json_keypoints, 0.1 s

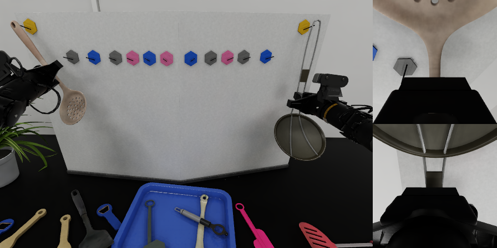R 580 -416 361, 100 -3 -1, 3 100 3, 26. L 580 356 442, 99 7 14, 1 85 -53, 14. Camera 1 -12 549, 90 -4 -43, -5 -100 0
{"right": {"points": [460.2, -412.0, 362.6, 579.4, -438.7, 360.8, 580.9, -393.1, 362.1]}, "left": {"points": [461.8, 347.7, 425.5, 580.6, 370.7, 433.0, 580.1, 341.9, 451.2]}}

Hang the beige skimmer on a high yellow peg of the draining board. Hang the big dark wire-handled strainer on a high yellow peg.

{"right": {"points": [467.2, -409.6, 365.5, 586.9, -422.2, 366.2, 587.3, -402.2, 366.5]}, "left": {"points": [462.3, 347.9, 428.4, 580.8, 365.5, 440.1, 580.6, 348.5, 450.6]}}
